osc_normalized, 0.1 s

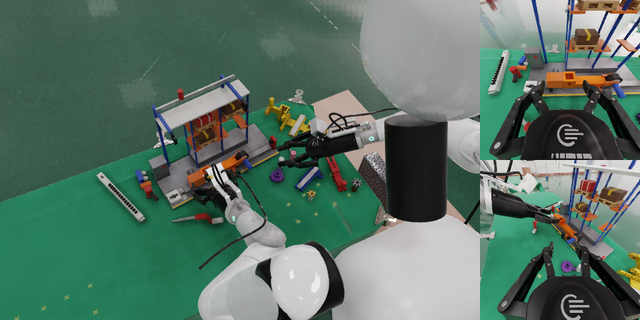R 490 -73 151, 40 81 -44, 90 -43 4, 52. L 558 153 81, 87 7 -49, 9 -100 2, 89. Camera -133 351 1196, 52 -24 -82, -42 -91 0

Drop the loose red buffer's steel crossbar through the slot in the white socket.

[0.000, 0.000, 0.000, 0.000, 0.000, 0.000, -0.06, 0.008, 0.070, 0.021, 0.006, -0.002, -0.014, 0.03]
